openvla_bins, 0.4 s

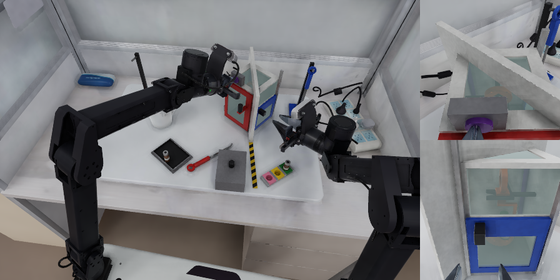R 209 -58 807, -66 -48 58, 75 -54 39, 29. L 64 -176 796, 67 -26 70, 70 55 -46, 0. Camera 710, -2 -62 -78

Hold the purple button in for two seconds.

128 128 129 128 127 128 81 128 128 128 128 128 128 0
